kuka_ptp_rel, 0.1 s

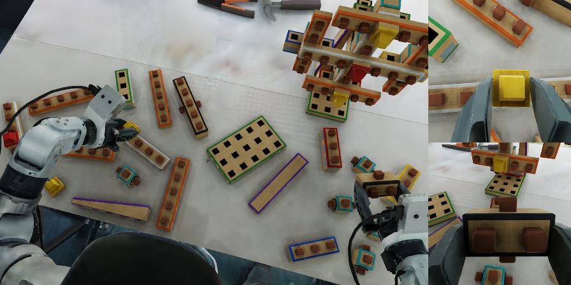R joints 26 -106 22 -14 96 -42 11, 295 -279 143, 90 29 -31, 30 -95 0, 63. L joints -32 59 -2 -8 -43 72 -28, 327 215 64, 53 -36 -76, -47 -88 9, 31. Camera 90 -33 687, 37 9 -92, 24 -97 0

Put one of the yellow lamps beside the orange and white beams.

R: GRIP(22.6)
L: PTP_REL {A1 1.34, A2 0.83, A3 0.97, A4 1.73, A5 0.26, A6 -1.23, A7 -0.22}
L: GRIP(0.0)
